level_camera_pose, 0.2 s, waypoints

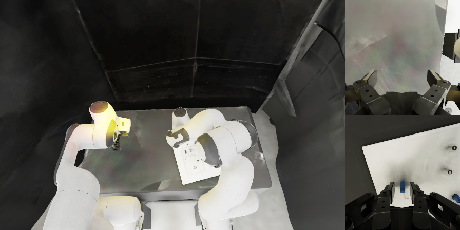R 21 1182 540, -1 100 0, 100 1 3, 28. L -297 911 400, -2 100 1, 3 1 -100, 85. Camera 1222, -2 85 52, 100 2 0
R505796385499600500600501503028 L426728350498600501503501400085

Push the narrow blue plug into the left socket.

R505795384500600500600500501028
